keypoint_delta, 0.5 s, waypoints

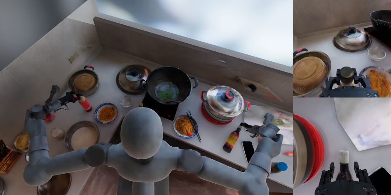R 721 1056 379, 13 89 43, 73 21 -65, 48. L -470 911 568, 62 32 72, 76 0 -65, 30. Camera 1145, 1 86 51, 100 -1 0

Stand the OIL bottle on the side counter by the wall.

R500500500504501497497499503 L500457499478497521523497482
